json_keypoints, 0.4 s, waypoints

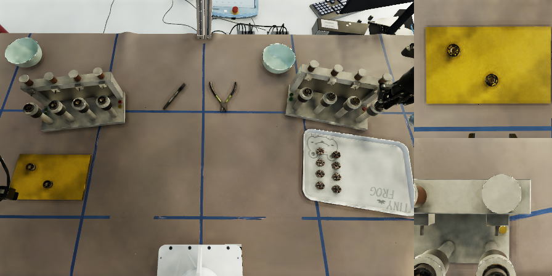R 550 -600 151, -1 0 -100, -22 -98 0, 24. L 260 536 158, 0 1 -100, -1 -100 -1, 39. Camera 186 -21 802, 35 0 -93, 0 -100 0
{"right": {"points": [550.4, -600.2, 271.1, 554.6, -578.4, 151.1, 544.9, -621.6, 151.0]}, "left": {"points": [260.8, 535.0, 277.6, 260.0, 506.0, 157.4, 260.7, 565.3, 157.8]}}

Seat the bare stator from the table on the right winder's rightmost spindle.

{"right": {"points": [551.2, -601.4, 264.5, 552.6, -591.4, 144.5, 548.1, -611.2, 144.5]}, "left": {"points": [260.9, 534.8, 277.4, 260.0, 505.9, 157.3, 260.7, 565.3, 157.6]}}
